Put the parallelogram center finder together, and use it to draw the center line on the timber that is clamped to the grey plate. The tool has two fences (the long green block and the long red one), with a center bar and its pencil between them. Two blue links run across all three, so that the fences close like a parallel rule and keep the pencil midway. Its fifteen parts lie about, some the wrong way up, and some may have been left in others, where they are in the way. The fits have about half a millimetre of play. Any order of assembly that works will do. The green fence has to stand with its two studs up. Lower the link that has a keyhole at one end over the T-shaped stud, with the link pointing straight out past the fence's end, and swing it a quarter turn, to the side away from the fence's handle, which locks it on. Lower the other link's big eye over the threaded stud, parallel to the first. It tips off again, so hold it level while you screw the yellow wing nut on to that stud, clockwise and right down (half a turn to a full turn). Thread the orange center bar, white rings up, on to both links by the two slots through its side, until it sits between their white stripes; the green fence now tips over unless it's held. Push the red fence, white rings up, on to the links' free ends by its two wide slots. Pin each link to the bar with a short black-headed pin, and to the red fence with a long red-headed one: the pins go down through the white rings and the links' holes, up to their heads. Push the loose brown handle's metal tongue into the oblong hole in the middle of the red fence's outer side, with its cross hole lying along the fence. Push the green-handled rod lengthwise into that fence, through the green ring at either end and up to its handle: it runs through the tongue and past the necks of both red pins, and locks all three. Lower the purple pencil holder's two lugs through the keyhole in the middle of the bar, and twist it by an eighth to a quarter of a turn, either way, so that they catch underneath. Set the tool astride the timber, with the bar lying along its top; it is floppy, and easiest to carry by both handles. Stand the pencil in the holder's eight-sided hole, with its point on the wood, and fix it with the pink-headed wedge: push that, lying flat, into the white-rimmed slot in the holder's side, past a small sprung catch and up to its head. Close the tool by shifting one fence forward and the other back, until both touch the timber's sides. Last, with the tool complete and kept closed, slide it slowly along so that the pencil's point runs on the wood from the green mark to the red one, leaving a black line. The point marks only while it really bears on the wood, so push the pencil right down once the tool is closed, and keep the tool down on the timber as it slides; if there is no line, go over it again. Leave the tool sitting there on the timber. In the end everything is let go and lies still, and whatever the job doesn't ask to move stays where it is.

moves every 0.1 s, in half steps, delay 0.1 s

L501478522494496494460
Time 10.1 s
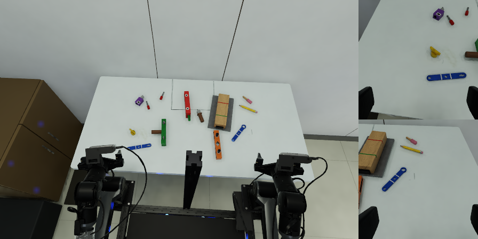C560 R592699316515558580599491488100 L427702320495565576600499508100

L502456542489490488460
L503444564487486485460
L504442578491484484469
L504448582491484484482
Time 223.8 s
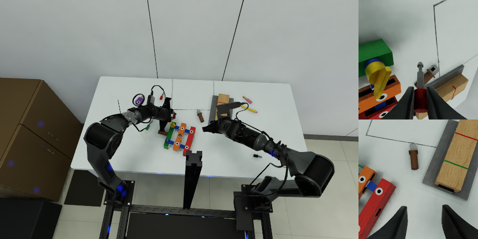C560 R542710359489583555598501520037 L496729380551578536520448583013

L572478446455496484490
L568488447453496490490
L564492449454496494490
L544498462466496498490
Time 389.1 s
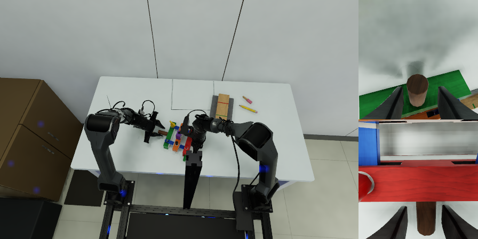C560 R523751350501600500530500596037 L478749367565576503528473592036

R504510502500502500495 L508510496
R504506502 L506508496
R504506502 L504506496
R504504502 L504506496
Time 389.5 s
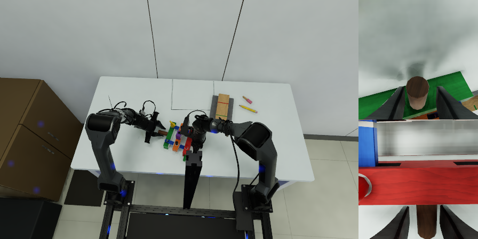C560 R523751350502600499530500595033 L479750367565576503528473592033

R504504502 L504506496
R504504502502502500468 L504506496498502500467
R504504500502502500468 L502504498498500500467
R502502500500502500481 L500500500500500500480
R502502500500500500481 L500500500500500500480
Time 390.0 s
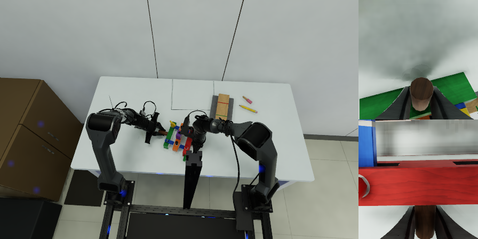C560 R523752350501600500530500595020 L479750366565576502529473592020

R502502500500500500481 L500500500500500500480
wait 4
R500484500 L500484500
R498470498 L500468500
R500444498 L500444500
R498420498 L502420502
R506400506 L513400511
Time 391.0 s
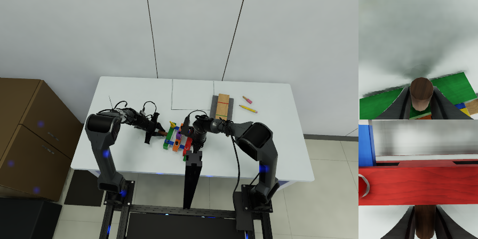C560 R524750349502600499531500595020 L479748365563578500530476592020

R515392513 L521392519504500494490
R537414524 L541412528504496494490
R558436533502496502490 L562434535504496494490
R543456526 L547454528504496496490
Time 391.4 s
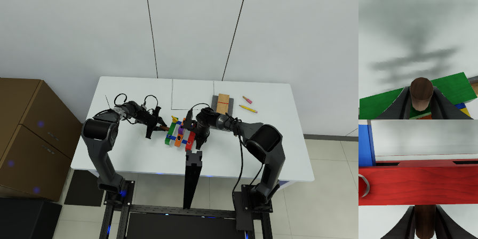C560 R528739352503600500531500595020 L483737367563578500530476592020

R547468526502494504490 L552466532504496496490
R555474529502494504490 L560472537504494496490
R541476524502494504490 L548472534506494496490
R545474530502494504490 L552470540508494496490
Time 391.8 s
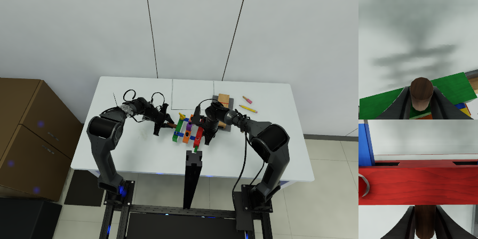C560 R538737356503600499530500595020 L492736370563578499529477593020

R554474533504494504490 L560470543506494496490
R539474528504496506490 L548470540506494496490
R545474530504494506490 L552468542508492494490
R552472536504494504490 L560468543508492494490
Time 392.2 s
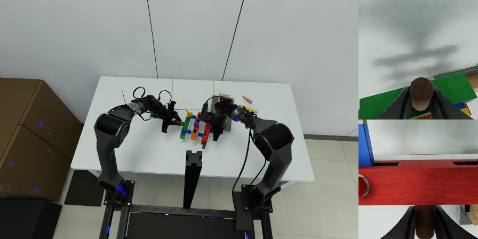C560 R547737361504600498529501596020 L501736373563578500528478593020

R539472528504494504490 L546466540508492496490
R546472532504494504490 L552464542508494496490
R552472538506494504490 L558464547508492496490
R540472532506494504490 L546464542508492494490
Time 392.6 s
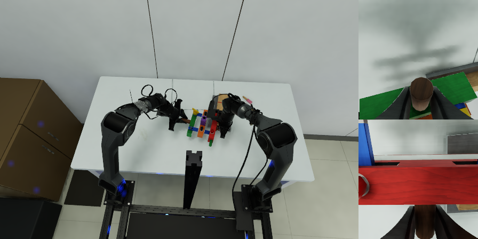C560 R556738365503600498527501596020 L510736377563578501527477594020

R544472536504494504490 L550464542508492494490
R552472544504494504490 L558464545508492496490
R540472536506494504490 L544464542508494496490
R546470538506494504490 L550462542508492494490
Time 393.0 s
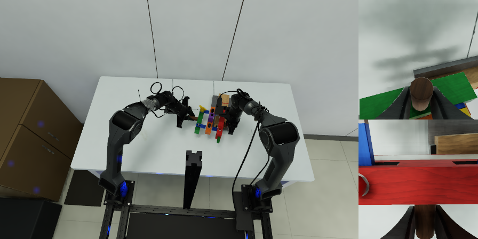C560 R565738369503600498526501597020 L519736381563578502525477594020

R552470542504494504490 L558462545508494494490
R538470536504494504490 L542462542506494496490
R544474538506494504490 L548464540506492496490
R550476540506494504490 L554466541506492496490
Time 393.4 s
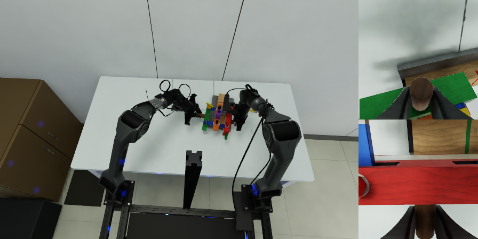C560 R574738374503600498525501597020 L528737385563578503524477594020

R538474534506494504490 L542466538506494494490
R523492527506494504490 L526484531506494494490
R507506520506496504490 L511498525506496494490
R499508520506496504490 L507498524506496496490
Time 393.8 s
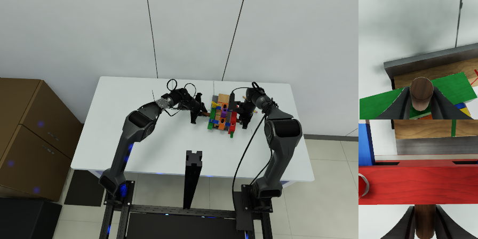C560 R581740377503600497523503597020 L535739388562578503523477595020

R499508520508496504490 L503498526508496494490
R497502520508496504490 L501494528510494494490
R497498518508496504490 L501490528510494494490
R495490516508496502490 L499482524510494494490
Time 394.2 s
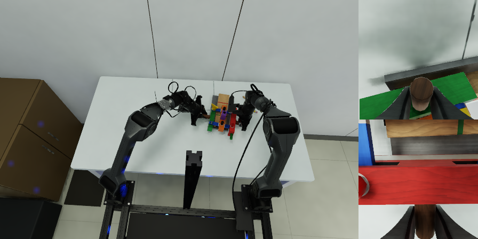C560 R582746377502600496523503597020 L535744388562578503523478595020

R495488514508498502490 L499482524508496494490
R495492514506498502490 L497486522508494494490
R495496512506498504490 L497490522506494494490
R494494510506498504490 L495490520504494494490
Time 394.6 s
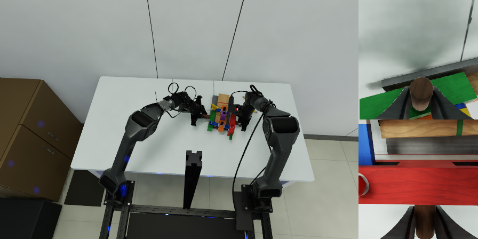C560 R582747378502600498522502597020 L536745389563578504524476594020

R494498510 L495494518504494496490
R494502510 L495500518504494496490
R494502510 L495498520504494498490
R494500510 L495496518504494498490
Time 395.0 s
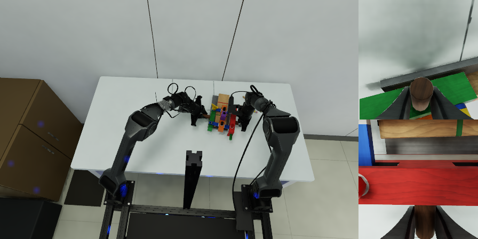C560 R582747378502600498522501598020 L536746389564577505523475594020

R494500510 L495498518502494498490
R494500510 L495498518504494498490
R494500510 L495498518504494498490
R494500510 L495496520504494498490
R494500510 L495498518502494498490
R494500510 L497496514502494498490
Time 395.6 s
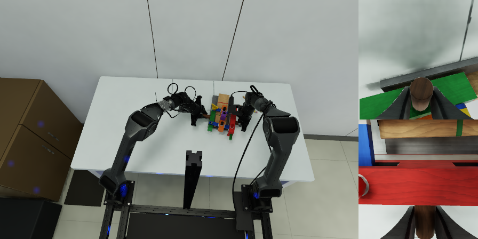C560 R582747378502600498522501598020 L536746389564577505523475594020

R494500510 L499498512
R494500510 L499498512
R494500510 L496498510
R494500510 L496498508
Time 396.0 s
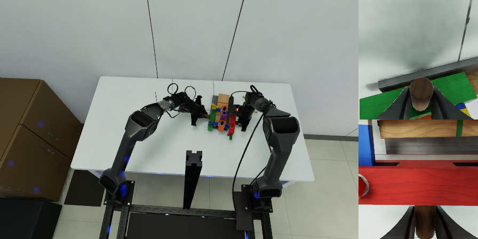C560 R581747378502600499522501598020 L536746389564576505523474594020

R494500510 L496496508
R494500508 L496496506
R494500506 L496498506
R496500504 L498498504
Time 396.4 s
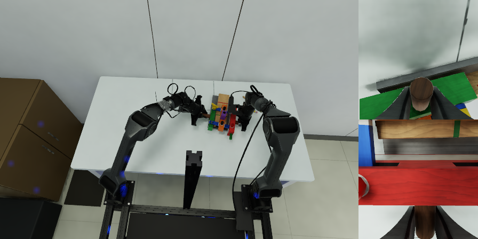C560 R581747379502600500521500598020 L536746390564576506522474594020

R496500502 L498498502
R496500502 L498496502
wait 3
R494498496 L502492506
R492496492502498500490 L505488512502500498490
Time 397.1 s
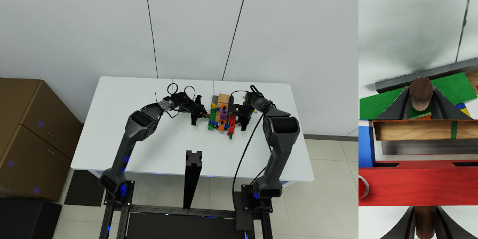C560 R581747379501600500521499598020 L536746390564576507521474594020

R485496487502496500490 L509482518502498496490
R481494481500494500490 L511480521502498496490
R475494477500490500490 L517476523502494496490
R471496475498488500490 L521474521504492494490
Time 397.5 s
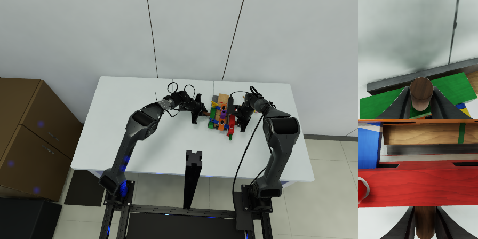C560 R580748378501600501520499598020 L537746393565576508518474595020

R477496479498490500490 L521474511504496494490
R477496481498490500490 L524470509504496494490
R477496479498488500490 L526466509504496494490
R477496481496488500490 L526466507504496494490
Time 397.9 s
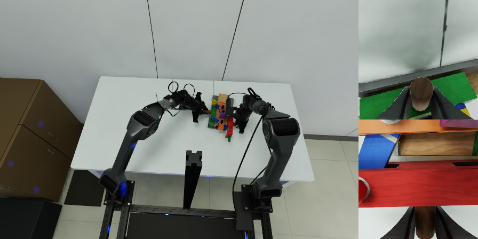C560 R578747376501600501518498598020 L538746396565575511515474595020

R479496483496490500490 L524466505504496494490
R481496483496490500490 L524466503504496492490
R479498481496492500490 L524472503502500494490
R479500477494496500490 L524480501502502494490
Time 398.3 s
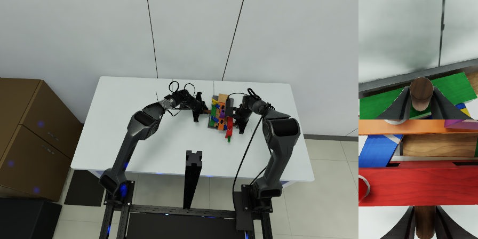C560 R577748376501600502517498598020 L538746396564576511515474595020

R479502475494498500490 L524484501500504496490
R479502475494498500490 L522488499
R481502477494496500490 L522486497
R481502479494494500490 L520486495
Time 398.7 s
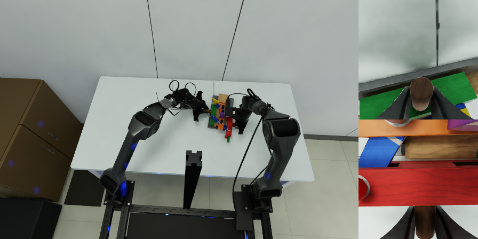C560 R577748375501600502519498598020 L538746397565576509517474595020

R481502479494494500490 L520486495
R483502479494494500490 L520486495
R481502479494494500490 L520486495
R481502479494494500490 L516488495
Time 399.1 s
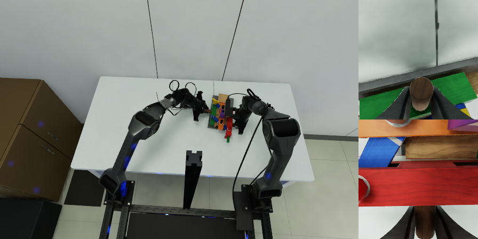C560 R577748375501600502520498598020 L538746397565576509517474595020

R483502479494492500490 L516488497
R483502481494492500490 L516488497
R483502481494492500490 L514488497
R492500490496496500520 L508494498500500498520
R500500500500500500520 L502500500500500500520
R502482498500500500515 L492494494500504502515
R504460498 L481496475496512506500
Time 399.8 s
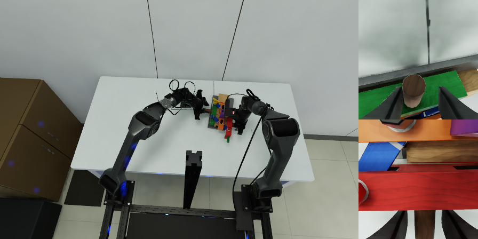C560 R576748375500600502519498598037 L539744400566574513512473596038

R502430494 L473480471496514506500
R504404494 L466466468496516506500
R506414494500506500500 L462462468496516508500
R508434492502516500500 L462464462496516508500
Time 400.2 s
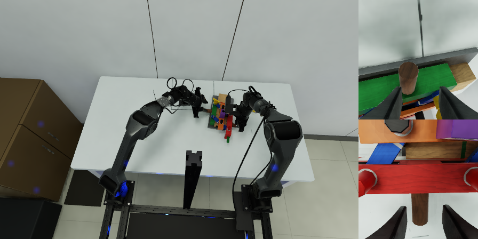C560 R576740376500600503519497598038 L536738401566573515510472596039

R510454494502530502500 L472490457494518510500
R510462496502540504500 L484512455493520512500
R512468499500546506500 L490524454493520512500
R512470501500548508500 L490526456493520512500
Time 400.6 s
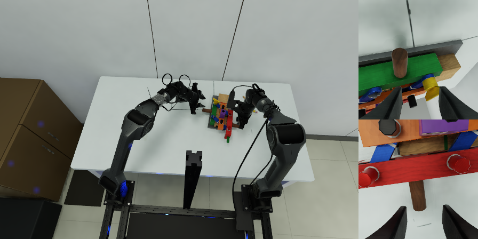C560 R577734376499600505534496594038 L533732401567573516508471595039

R514474503500548508500 L492526458493520512500
R514476503500548508500 L492526458494520510500
R514478505498546508500 L494522464494516508500
R514480507498546508500 L497514474496512506500
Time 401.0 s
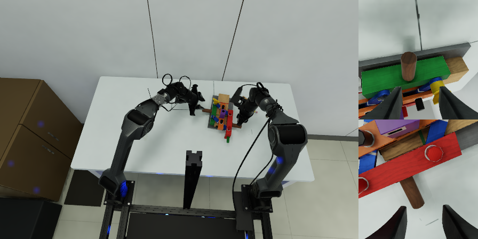C560 R579733377496600506558497581038 L532734399565575512513474596039

R514482507496546506495 L501502486498508502500
R516488505494548506495 L504500492
R516492505494548508500 L504498498
R518496505494548508500
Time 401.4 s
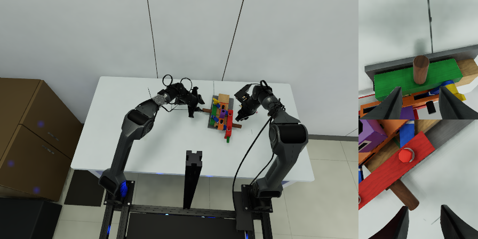C560 R581731380494600507578500563034 L532735396564576508518475595039

R518496505494546508500
R516496507492546508500
R516496507492546508500
R516496507492548508500
